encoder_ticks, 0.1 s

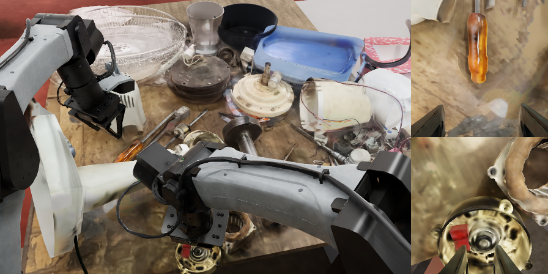R joints 47 85 55 -55 7 62, 192 -50 81, 14 -1 -99, -26 -97 -2, 23. L joints -8 128 121 -82 9 25, 432 140 130, 1 -16 -99, -55 -82 13, 60. Camera -99 -53 681, 67 -3 -74, -4 -100 0
2588,3020,2677,1425,2124,2756,23,1952,3504,3430,1120,2150,2334,60

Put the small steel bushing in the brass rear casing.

2475,2961,2676,1371,2086,2680,22,1952,3504,3430,1120,2150,2334,60
